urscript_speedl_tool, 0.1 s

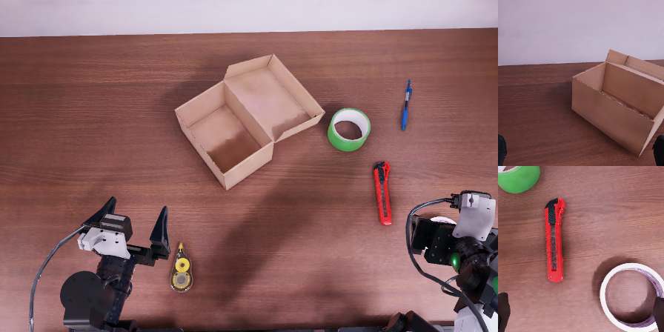R 340 749 173, 1 76 65, 99 8 -12, 94. L -206 707 194, 19 13 97, 98 -6 -19, 94. Camera 902, -1 93 36, 100 1 0

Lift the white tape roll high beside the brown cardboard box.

speedl(in_tool([-0.042, 0.143, 0.018, -0.10, -0.90, 0.16]), a=5) # right
rq_move(19) # right
speedl(in_tool([0.000, 0.000, 0.000, 0.00, 0.00, 0.00]), a=5) # left
rq_move(0) # left
